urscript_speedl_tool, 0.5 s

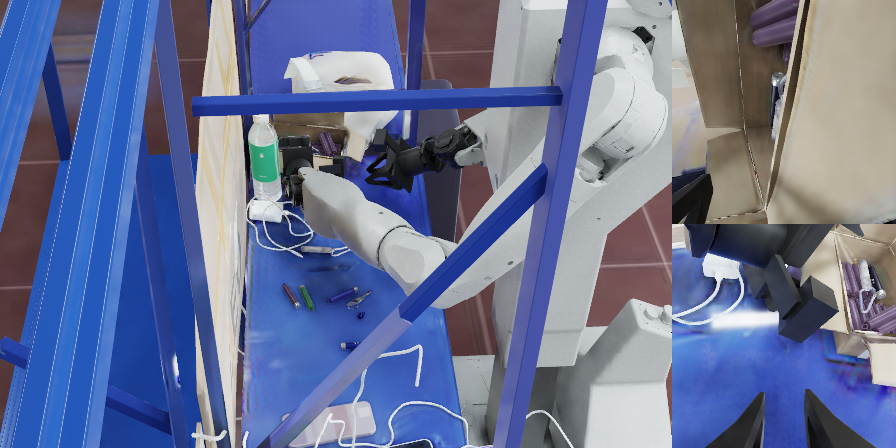R 76 1477 1766, -79 55 27, 17 -22 96, 23. L -94 1506 1861, -15 35 92, 6 94 -35, 89. Camera 1564, 0 68 74, 100 0 0

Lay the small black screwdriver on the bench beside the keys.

speedl(in_tool([0.000, 0.000, 0.000, 0.00, 0.00, 0.00]), a=5) # right
rq_move(187) # right
speedl(in_tool([0.000, -0.001, 0.017, 0.00, 0.00, 0.00]), a=5) # left
rq_move(0) # left
